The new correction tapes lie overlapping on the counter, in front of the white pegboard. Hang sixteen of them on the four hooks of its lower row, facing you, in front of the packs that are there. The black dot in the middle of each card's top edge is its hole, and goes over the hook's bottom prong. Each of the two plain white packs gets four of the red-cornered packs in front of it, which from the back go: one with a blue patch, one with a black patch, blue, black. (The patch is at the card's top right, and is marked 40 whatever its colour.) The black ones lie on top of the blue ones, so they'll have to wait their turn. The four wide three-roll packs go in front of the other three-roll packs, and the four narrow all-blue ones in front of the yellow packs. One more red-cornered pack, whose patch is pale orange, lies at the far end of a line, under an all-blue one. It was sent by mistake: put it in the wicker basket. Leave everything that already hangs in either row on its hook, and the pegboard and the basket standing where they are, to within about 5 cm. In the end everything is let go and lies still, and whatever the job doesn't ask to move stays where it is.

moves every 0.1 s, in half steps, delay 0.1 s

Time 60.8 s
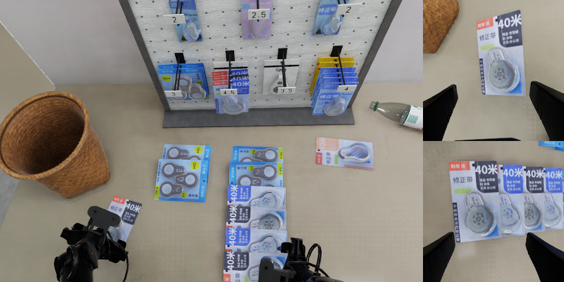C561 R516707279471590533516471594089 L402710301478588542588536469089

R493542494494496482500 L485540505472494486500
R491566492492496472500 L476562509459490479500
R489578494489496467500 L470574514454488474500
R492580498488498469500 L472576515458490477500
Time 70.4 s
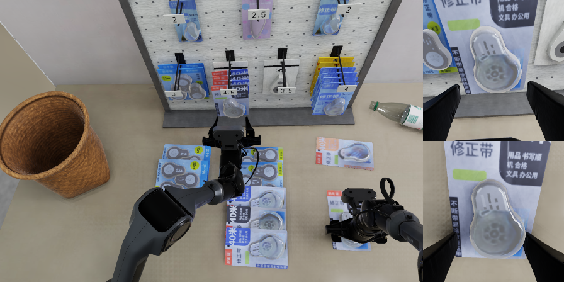C561 R568732302498600500600502495082 L492702384505515599600500495082

R500430510535502501500 L497498436492508507500
R483426511537488500507 L489496428488520520519
R468432505533474499507 L476500429481528531519
R446442495528454496500 L460506436476540544510
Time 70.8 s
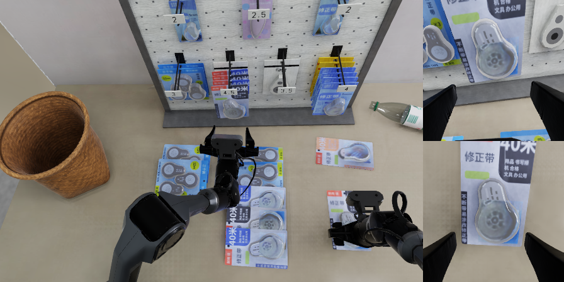C561 R567723301497599515600503498087 L490703375510521597599507488095

R435450488522440492500 L449510440473546549500
R424456484521430490500 L436512443471552557500
R417460484519426490500 L433514443472554562500
R411464485519422490500 L427516441472556566500
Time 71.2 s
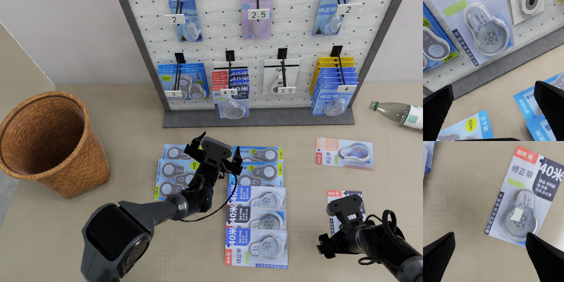C561 R556717299494597524595499531089 L482704365526541587587529460099

R407464484521420490500 L423518440471554567500
R402462489522418491500 L419518440470550565500
R397460494524418491500 L417518439468548563500
R395460496526422491500 L416516441467546560500
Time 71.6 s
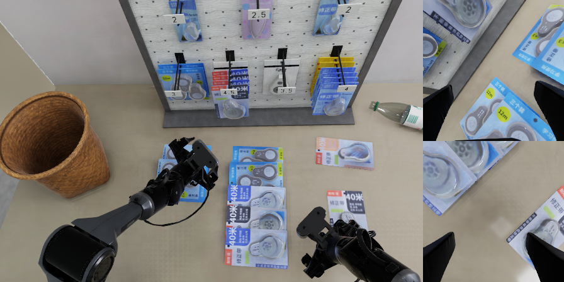C561 R541714294488596526571490570089 L469706357531565570556547432099

R394462498526424493500 L420510446467546560500
R398464499528428494500 L424502453469544557500
R400466501528432496500 L426500455471544557500
R409466503525442499500 L435498461477538552500
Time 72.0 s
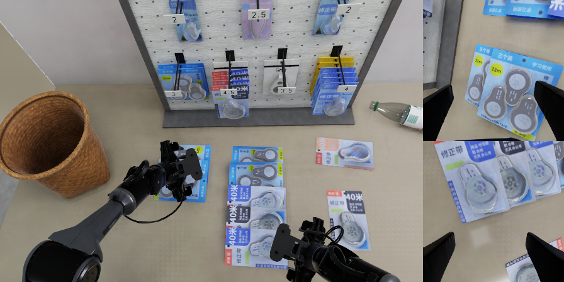C561 R527711291482594529534478591089 L455708348521585548518545413099

R420468503522450501500 L444496467478534546500
R443472506518470504500 L465494480485520530500
R463476509513484505500 L482494490493510513500
R478478509509494506500 L495498495
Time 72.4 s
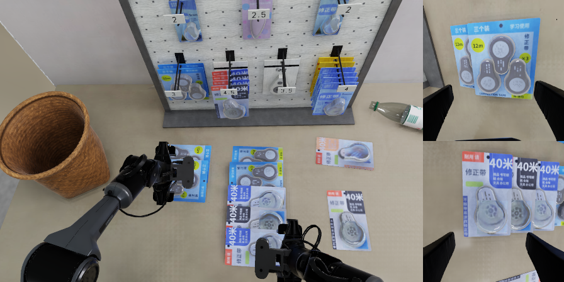C561 R518710290478592532509469595089 L447707344508593536492537407099

R479480510507498508500
R479480510505500507500
R479480510505500507500
R484484507505500507500
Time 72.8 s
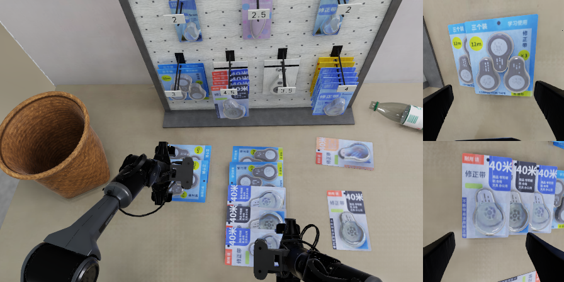C561 R516709291477592533508468594089 L447707344507593536491536407099

R493490505
R496494501
R498496502
R500496500
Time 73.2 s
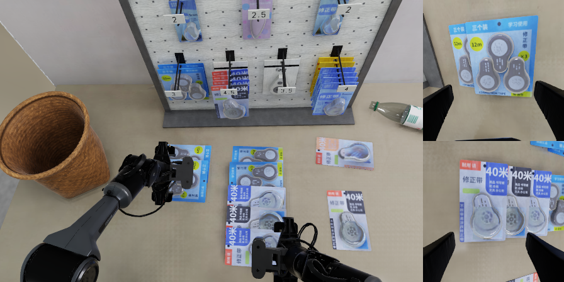C561 R515708291475591534508467594089 L447707344508593536491536407099

R500496500
hold
hold
hold
hold
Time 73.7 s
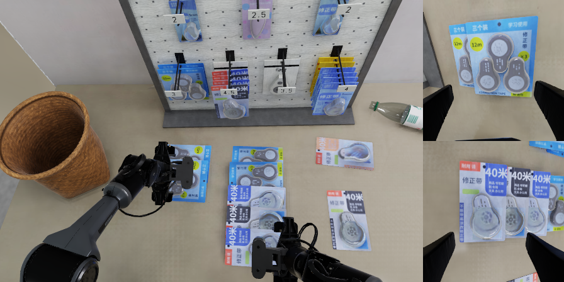C561 R515707291475590534508467594089 L447707344508593536492536407099

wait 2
R502520502495502493500 L501520504495500503500
R501540504490504488500 L502538511489500504500
R505566507486506479500 L504566517482500506500
R506584510481508473500 L507582524478500508500
R506584511481508473500 L507582524480500508500
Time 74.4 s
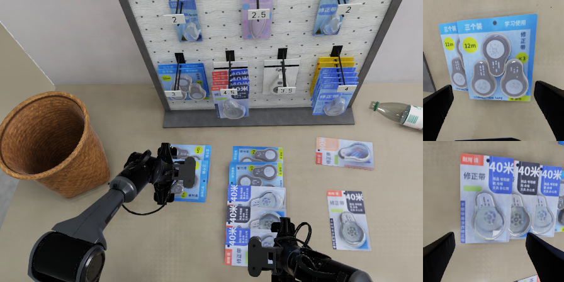C561 R515713292482593530507470595089 L447714344506595529491530405099

R505578513485508476500 L506576522482500506500
R506562511488508481500 L503560517487500505500
R506552510489508485500 L501550515489500504500
R507536508492506488500 L502534511493500503500
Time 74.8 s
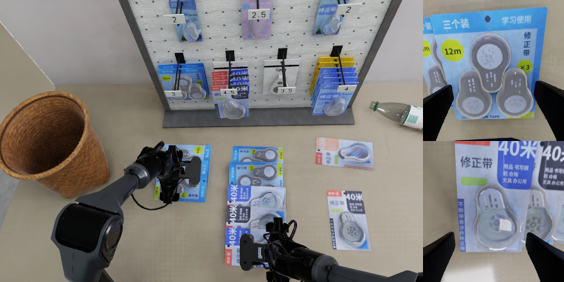C561 R515725294494597523507477597089 L448725347503598519491519402099

R507526506495504493500 L502524509
R507518504497502495500 L502514509
R508512502 L502508509
R508510502 L502506509
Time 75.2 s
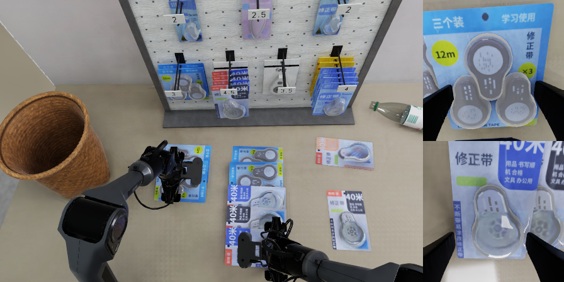C561 R515728294497598522507479597089 L448729347502599516491517402099

R508508502 L502504509
R508508502 L502504509
R508508502 L502504509
R506508501 L503504507
R504504501 L501502506
L501500504
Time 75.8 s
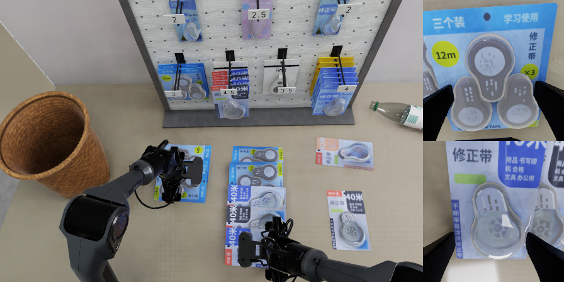C561 R516729294498598521508479598089 L448729347502599516492516402099

hold
hold
hold
hold
R500500498498502500460 L500502500498500502460
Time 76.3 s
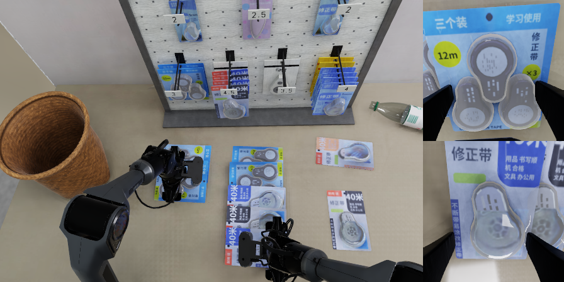C561 R516729295498598521508479598089 L448729348502599517492517402100

R502502498498500498460 L500502500498500502460
R502502498498500498460 L498502498498500502460
R502502498498500498460 L499502496498500502460
R500494498500500502460 L499494496500500500460
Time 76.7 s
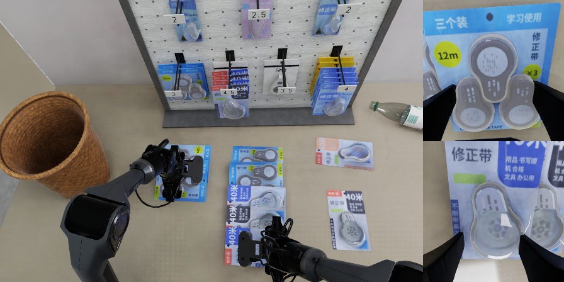C561 R515729295498598521508479598066 L448729348502599517492517402090

R500486498503500505460 L499486496502500498460
R500466500506502510490 L498466498509500498490
R500450498509502514490 L498448498513502497490
R504442511509512524490 L502440502519490488490
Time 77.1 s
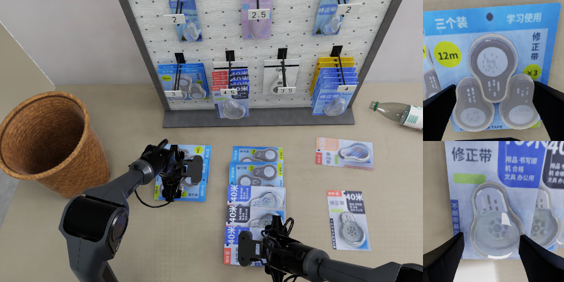C561 R515726295495597523508478597066 L448727348502598519492519402090

R507442524507524532490 L505442505525478481490
R509448545505540542490 L510446512529464469490
R502452558508548551490 L514448519535456462490
R499458573511552555490 L517448526536448455490
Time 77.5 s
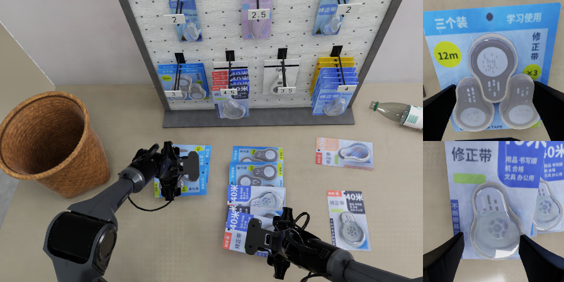C561 R516718300483594528527477594066 L449719349508595531505531405090

R498462584515554556490 L518448529539446451490
R502466597523550554490 L518448532540444447490
R506470606530548551490 L517448534540444445490
R509476612533548548490 L516448538541446443490
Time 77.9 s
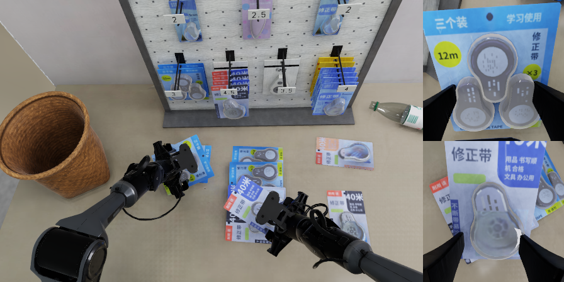C561 R517712314468584543558482580066 L451713353518583553540542419090

R513482613535548546490 L514446538541448443490
R520484617538548541490 L518448539542450439490
R524484618541550535490 L518448539542452437490
R528482617544552532490 L516450540542454437490
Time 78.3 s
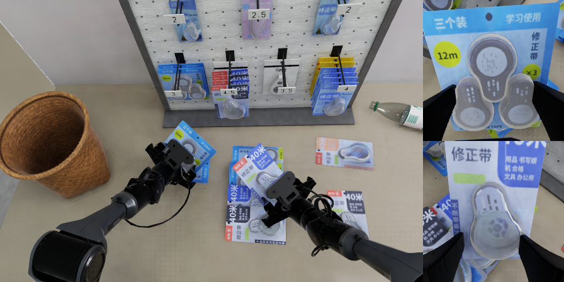C561 R518711333464566566580485558066 L454708359521564574573539444089

R532478617547554529490 L512456539542456439490
R533468615552552523490 L509458537541460443490
R532462609553550522490 L505454536540462445490
R529456594549546519490 L501450535539466451490
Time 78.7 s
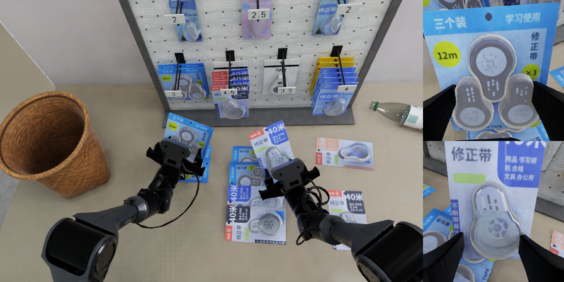C561 R524711351479545587595488529066 L457702366519541589593521471089

R526450581546540516490 L497446532538470457490
R518440561536528514490 L491438531533480470490
R513434544528518514490 L489426532529486480490
R507440526520508510490 L488430526523492489490
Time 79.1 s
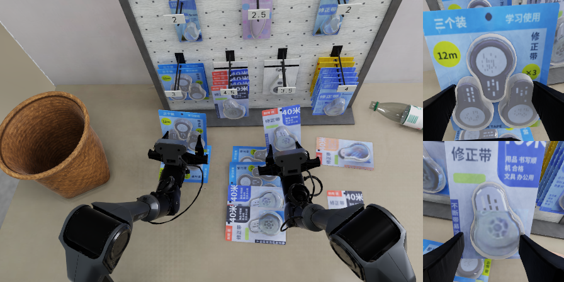C561 R528706364495525597599492507066 L457697371512523597599505487089

R504448517517504508490 L488440520518494492490
R506458511513504505490 L489452512513494495490
R503464507511502504490 L492458509513496497490
R501468504509502504490 L495464505511496496490
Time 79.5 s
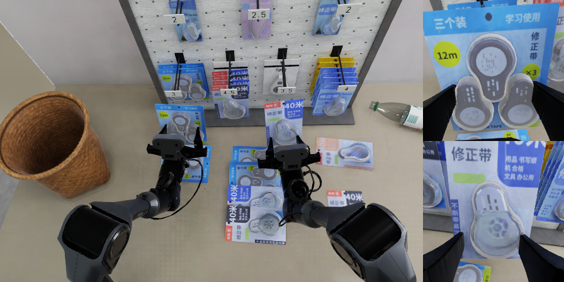C561 R528702367497521598600494504066 L456693373511518598599503489089

R502468502509502504490 L493468503511496498490
R502468502509502504490 L493468503511496498490
R502470502509502504490 L493468505511496498490
R502476502507502504490 L495474503509498498490
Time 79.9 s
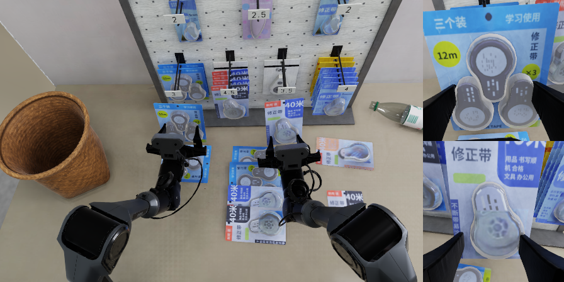C561 R528701367497519598600495504066 L456691374510516598599502490089

R500484502 L498482502
R500492500 L500492500
hold
hold
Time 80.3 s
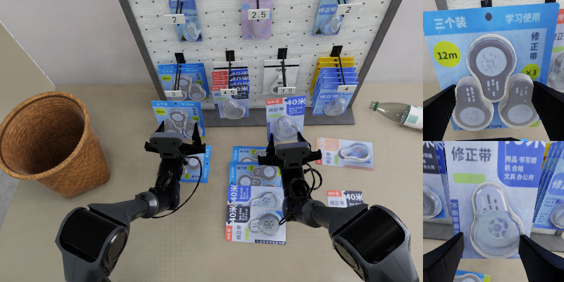C561 R529698368498516599600496503066 L456689374509513599600501491089

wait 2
R498506508 L500500508
R499508516 L501502516500498500490
R497508522502502500490 L501504523
R500516527 L501512525500498500490
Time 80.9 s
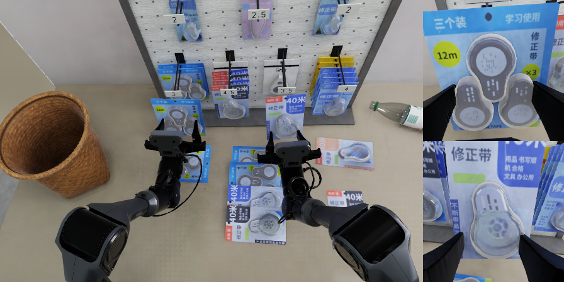C561 R528697369498515599600497502066 L456687375509511599600501491089

R501522525500502500490 L499520522
R503522525 L499524522
R501522525500502500490 L499522522
R501520525 L501522523498498502490
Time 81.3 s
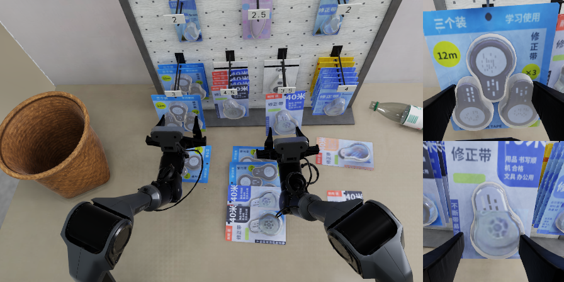C561 R528698373499514599600498501066 L456688379508511599600501492089

R499522524500502500490 L503522523
R501524525 L504522521
R500522531500502500490 L501520525498498500490
R498520536502502502490 L500516527
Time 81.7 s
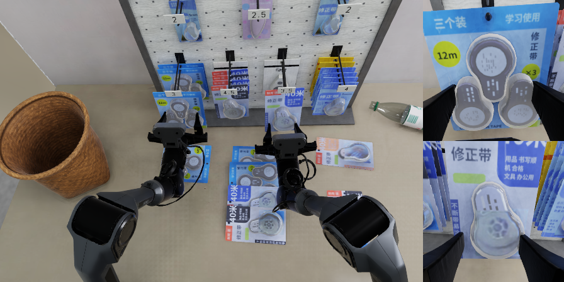C561 R528699377501512599600499499066 L456689383507510599600501493089

R498516547505504503490 L501514533500498500490
R497514553505504503490 L502514537500496500490
R499514561508504502490 L501516541502496498490
R502514566510506500490 L503516546
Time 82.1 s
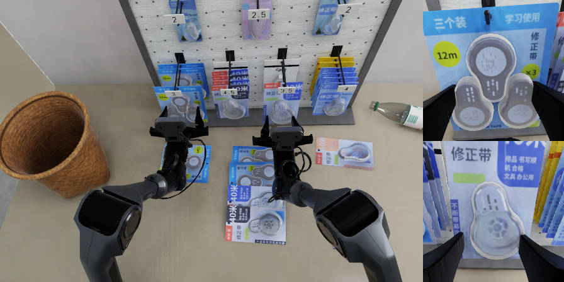C561 R527700384503508600600502497066 L457689388506508600600500494088

R507516565509506498490 L499516545502496500490
R507514561509506496490 L499514543504496501490
R509510551508506493490 L501514535
R510508541506504493490 L498508528502498502490
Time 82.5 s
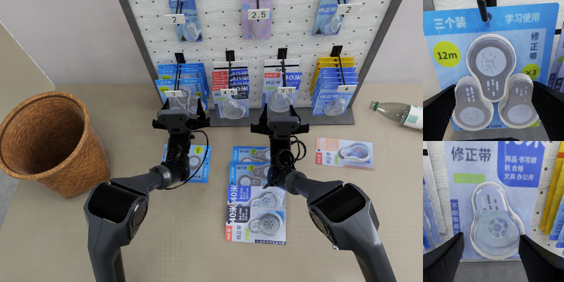C561 R527700395506501600600503494066 L457689395504504600600499496088

R507510524503502495490 L497508516
R506512511 L496512507
R503514505 L499512504
R501514504 L499512504
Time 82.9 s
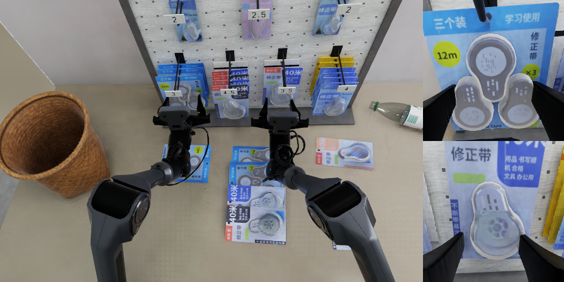C561 R528700398507498600600503493066 L457689398503503600600500497088

R502512502 L500512502
R502512502 L498512502
R502510502 L498510500
R502506502 L498508500
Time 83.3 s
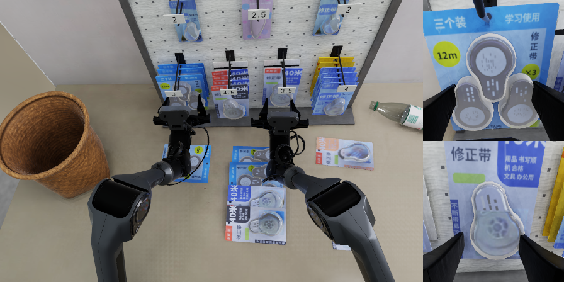C561 R528701399507498600600502493066 L457690398503503600600500497088

R500504502 L500506500
R498504500 L500504500
R498504500
hold
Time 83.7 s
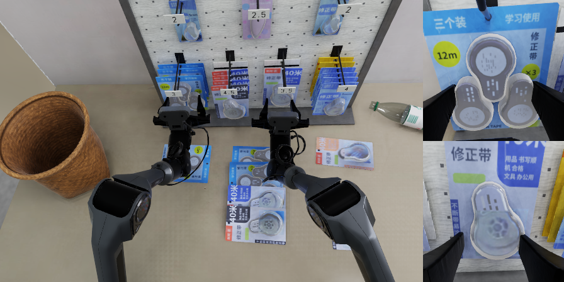C561 R528701399507498600600501493066 L457690398503504600600501497088

R498504500
hold
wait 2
R500502498498500500515 L500500498500500500514
R500502498498500500515 L500500498500500500513
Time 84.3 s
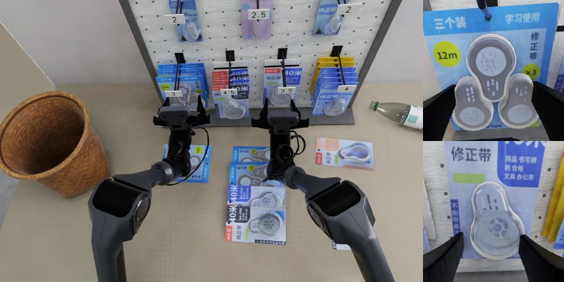C561 R528701399507498600600501493067 L457690398503504600600501497089

R498504489497500497512 L500500490500502500511
R498504481495498497500 L500500482498502500500
R497502458489496496500 L499500457493504503500
R493494437487494495500 L499498438491504502500
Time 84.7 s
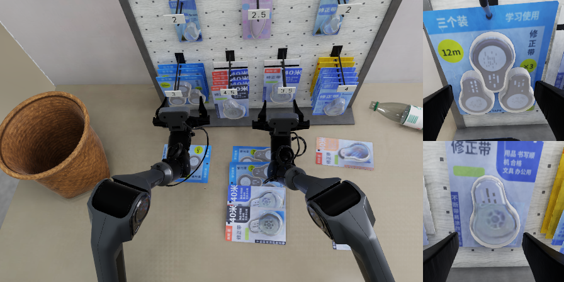C561 R529703397507500600600499493079 L457691397503505600600501497099

R486492421480484488510 L498506432485510513500
R476496411475476482510 L504514435477516524500
R472502402468466477505 L504526444467522538500
R469506397465460474500 L505532448463528547500
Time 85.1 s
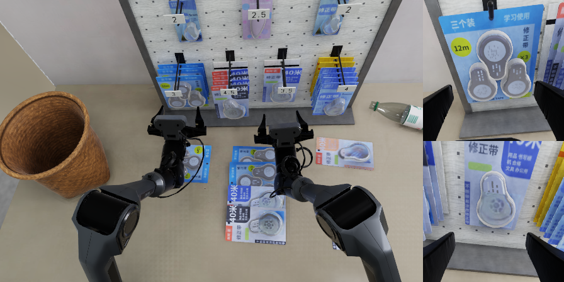C561 R528703385499512599600490502088 L455690387507514599599507492099

R469508389462454469500 L500540453460532555500
R469510385460452467500 L498542453457536558500
R474512382460450465500 L496544454454540560500
R480514381463450463500 L495544456454542560500
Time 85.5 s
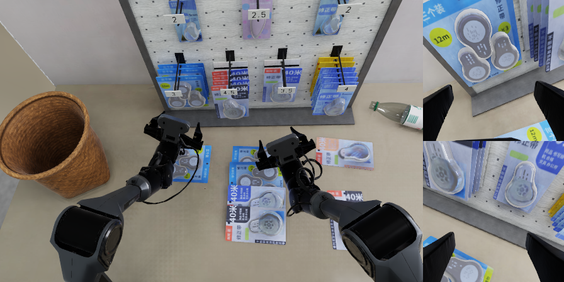C561 R522704367478534591592477530088 L455695380516538591591531471099

R485514380465452462500 L494538460457544558500
R488514377466452460500 L494534460457544556500
R490514377468456458500 L492532459456546554500
R490514375468458456500 L490532459456548552500
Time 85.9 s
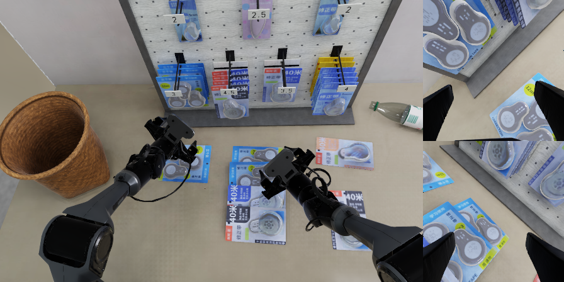C561 R520705348465557575574467559088 L454701374520564574568545442099

R490512375470462457500 L490530459455552550500
R492512376470462457500 L490532459453552545500
R495510380474464458500 L488538459452550545500
R498510385476464458500 L486540458452552545500
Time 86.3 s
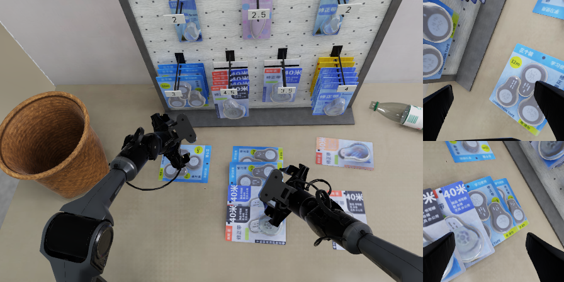C561 R517706329466575556549464579088 L452703369519584552536543417099

R500506394481466457500 L486536460454548541500
R502502404485468458500 L486534460455546537500
R502496423490472463500 L487528465461540530500
R501492437494478470500 L491526465464536527500
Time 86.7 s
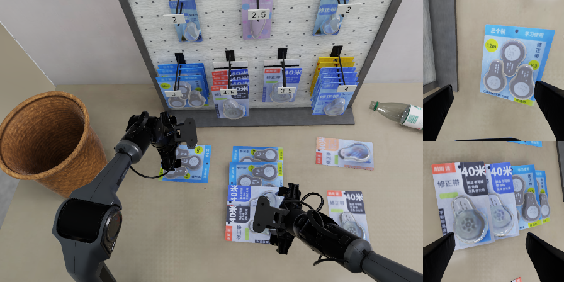C561 R517708313476588541522464591088 L449707365510596527506527404099

R502492462496488483500 L495520474476524517500
R502492480498496491500 L498514481485514511500
R502492492 L501510486492506507500
R499492496 L502508490495504505500
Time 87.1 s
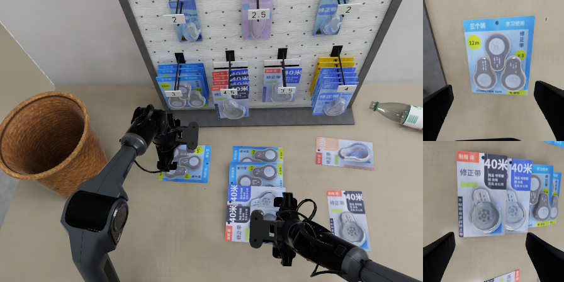C561 R517708307482591537510464593088 L448709363505599516493517402099

R499492496 L502508490495504503500
R499492496 L502508492495502503500
R499494496 L502506492
R498496498 L501504494
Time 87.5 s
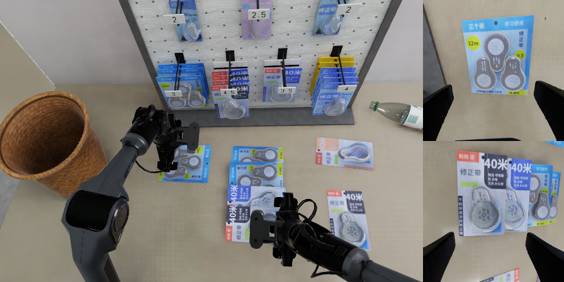C561 R518707307482591537510464593088 L449709362504599515492516402099

L501502496
hold
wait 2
R499520504495500495500 L501520504496500501500
R496538507492502490500 L503540507491500502500
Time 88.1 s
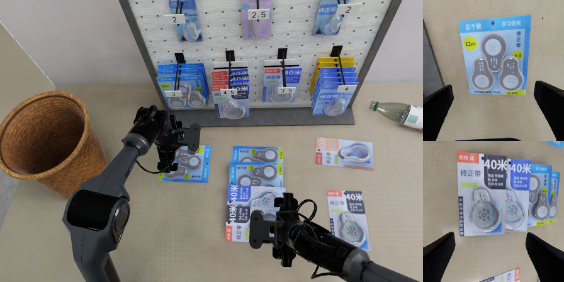C561 R517707306482591537511464593088 L449710362503599514491515401099

R496566511485504484500 L504566509487500503500
R496586511482504480500 L506580511485500503500
R499588512482504480500 L504580509485500503500
R501584513483504482500 L505574507487500503500
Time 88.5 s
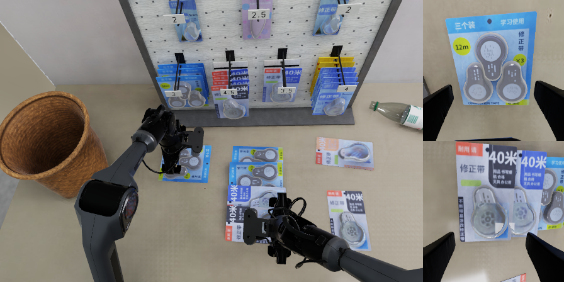C561 R516716308490595531510470595088 L449721363501600506490506401099

R501566513486504487500 L503556505489500502500
R504554511490504490500 L503542505492500500500
R504538509493502492500 L501526504
R507528508495502495500 L500520500
